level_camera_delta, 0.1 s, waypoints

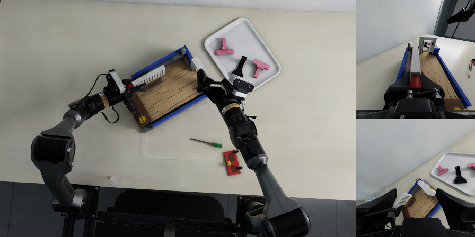R 107 1081 278, -30 50 82, 75 65 -12, 99. L -127 1212 294, 82 33 47, 50 -2 -86, 14. Camera 1315, 0 99 14, 100 0 0

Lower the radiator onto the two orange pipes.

R609545439469488456499 L502492500503501497486
